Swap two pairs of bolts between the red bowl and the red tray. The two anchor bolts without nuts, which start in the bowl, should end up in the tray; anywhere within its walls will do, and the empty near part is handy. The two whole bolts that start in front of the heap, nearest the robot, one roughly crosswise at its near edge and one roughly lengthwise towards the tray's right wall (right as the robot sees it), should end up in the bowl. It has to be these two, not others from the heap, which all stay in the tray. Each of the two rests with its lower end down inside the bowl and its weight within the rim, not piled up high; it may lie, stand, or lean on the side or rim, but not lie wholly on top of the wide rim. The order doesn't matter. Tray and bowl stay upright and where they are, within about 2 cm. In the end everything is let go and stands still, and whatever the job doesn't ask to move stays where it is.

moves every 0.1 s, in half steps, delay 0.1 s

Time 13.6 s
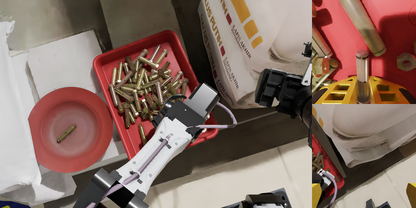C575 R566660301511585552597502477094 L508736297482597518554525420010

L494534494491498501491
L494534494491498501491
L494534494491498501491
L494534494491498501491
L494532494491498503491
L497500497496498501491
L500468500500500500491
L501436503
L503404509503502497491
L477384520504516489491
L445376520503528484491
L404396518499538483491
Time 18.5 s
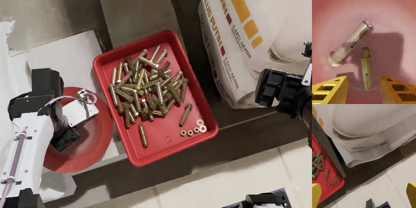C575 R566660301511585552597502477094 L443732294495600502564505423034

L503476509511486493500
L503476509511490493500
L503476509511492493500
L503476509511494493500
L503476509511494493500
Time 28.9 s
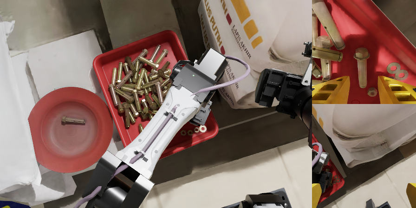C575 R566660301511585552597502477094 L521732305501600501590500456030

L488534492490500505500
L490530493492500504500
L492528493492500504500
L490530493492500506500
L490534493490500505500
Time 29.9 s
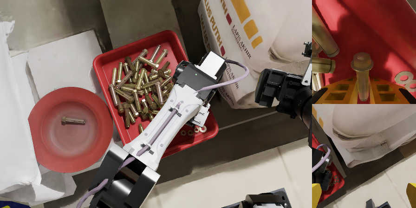C575 R566660301511585552597502477094 L520737304497600496590501457010

L499502497499500502491
hold
L498506499
L499512497497500501491
L497512497
L497512497
L499512497
L499512497
L499512497
L499512497
L499512497
L499512497
L499510497
L498490499
L500470500500500500491
L499438502503502499491
L501406504505504497491
L471392497508518494491
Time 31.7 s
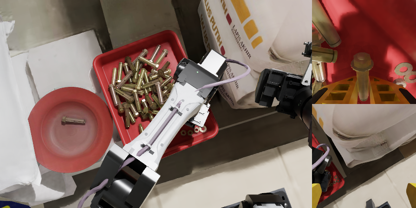C575 R566660301511585552597502477094 L519731303495600493590501457010

L437394486509532492491
L393416468506544494491
L364424472511548493491
L352442478511550491491
L350458478508554494491
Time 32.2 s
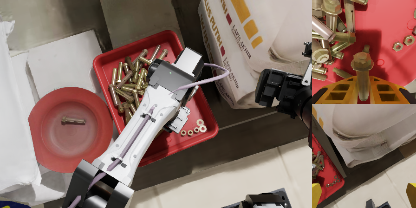C575 R566660301511585552597502477094 L500722297496600493580499440010

L351468480508558494491
L350470482508560494491
L352468483510560495491
L354468483510562495491
L357474482510562495491
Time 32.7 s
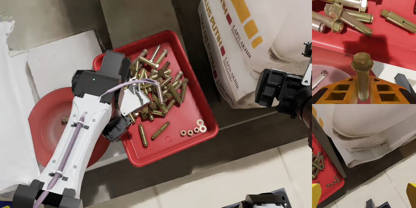C575 R566660301511585552597502477094 L469721294497600493561496421010

L357482480509564497491
L390524482509564497491
L423562486509564497491
L464576482505550497491
L487574481503536499491
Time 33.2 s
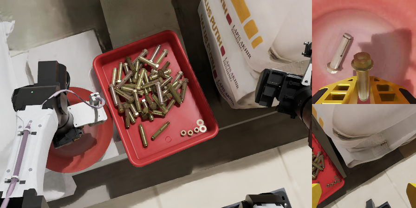C575 R566660301511585552597502477094 L447730294498600498533499406010

L497560484499522497491
L497546482497512497491
L498522487499506497491
L498518487
L496518486
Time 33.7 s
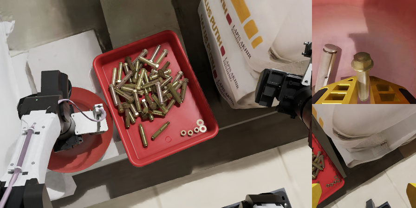C575 R566660301511585552597502477094 L447737293498600498526499404010

L496518486
L498518487
L498518487
L496518486
L498518487
L499502496503502499514
L498486506506500500514
L499470510512500502511
L496454520520500502500
L496426520529500503500
L496398526537500501500
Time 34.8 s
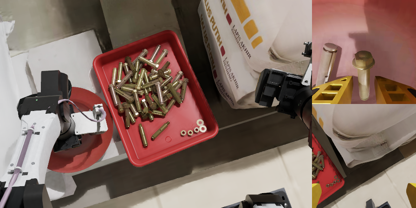C575 R566660301511585552597502477094 L447735294497600500526501403022

L497382524544500501523
L498384520542500501523
L498400512535500501510
L499412508531500501500
L499436504523500501500
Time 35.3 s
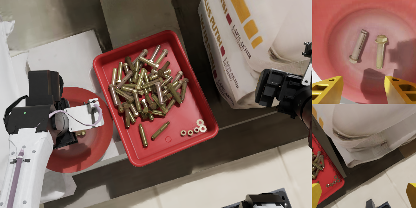C575 R566660301511585552597502477094 L447718297496598521526521406045

L499454504517500499500
L497466501513500500500
L499468502513500500500
L499468502513500500500
L497468501513500500500
L497468501513500500500
L497468501513500500500
L499468502513500500500
L499468502513500500500
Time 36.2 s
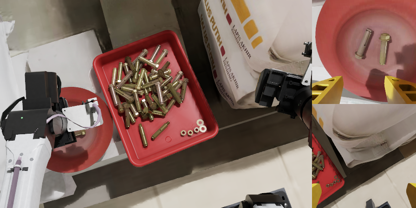C575 R566660301511585552597502477094 L447716298496597524526524407045

L500474500509500499500
L500482500507500498500
L500482500506500500500
L500482500506500500500
L500482500507500498500
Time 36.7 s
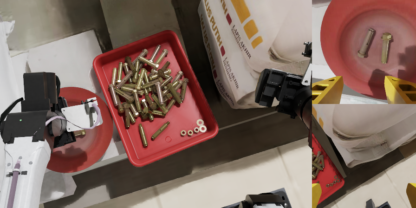C575 R566660301511585552597502477094 L447715298496597525526526407045

L500482500507500498500
L500482500506500500500
L502482501506500500500
L500482500507500498500
L500482500507500498500
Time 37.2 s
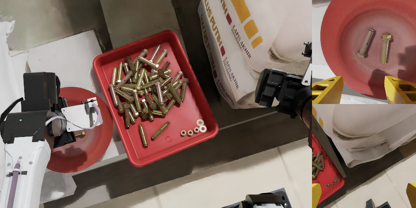C575 R566660301511585552597502477094 L447715298496597525526526407045

L500482500506500500500
L502484501506500500500
L500482500507500498500
L500482500507500498500
L500484500506500500500
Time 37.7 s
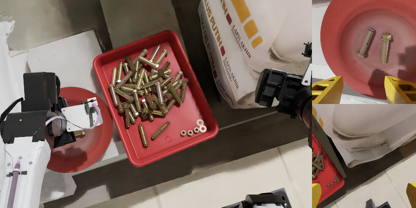C575 R566660301511585552597502477094 L447715298496597525526526407045

L502484501506500500500
L500482500507500498500
L498482499507500498500
L500484500507500498500
L502484501506500500500
L503482499506500500500
L500482500507500498500
L500482500507500498500
L500484500506500500500
L502484501506500500500
done
